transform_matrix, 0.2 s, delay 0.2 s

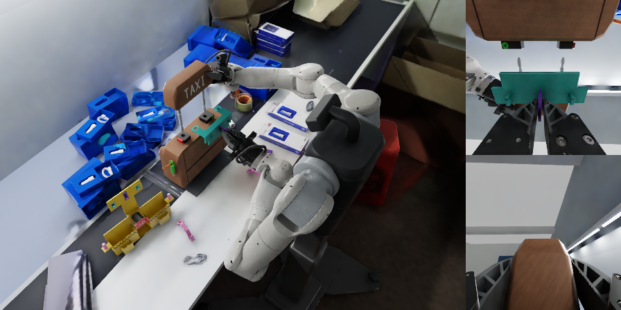R 542 -62 469, 3 79 61, 100 -2 -3, 61. L 394 1 318, 97 -4 26, 4 100 0, 4. Camera -124 705 1227, 36 -53 -77, -83 -56 0
right matrix: 0.012 0.999 0.035 0.542 -0.613 -0.020 0.790 -0.062 0.790 -0.030 0.612 0.469; gripper: 0.061
left matrix: 0.257 0.043 0.966 0.394 -0.012 0.999 -0.041 0.001 -0.966 -0.001 0.257 0.318; gripper: 0.004

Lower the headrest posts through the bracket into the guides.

right matrix: 0.010 0.999 0.037 0.543 -0.615 -0.023 0.788 -0.063 0.789 -0.030 0.614 0.470; gripper: 0.020
left matrix: 0.276 0.043 0.960 0.396 -0.015 0.999 -0.040 -0.001 -0.961 -0.003 0.277 0.296; gripper: 0.000
